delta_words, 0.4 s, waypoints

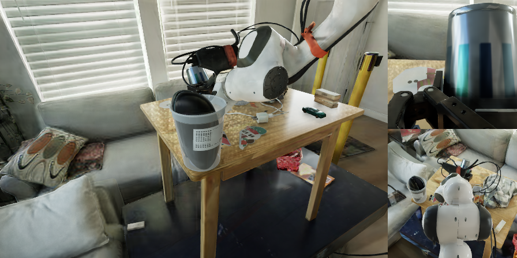R 6 208 713, -47 23 85, 87 0 48, 80. Camera 284, -3 48 88, 100 7 0

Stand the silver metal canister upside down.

R right 1 up 3 near 1 tipaway 0 close 20
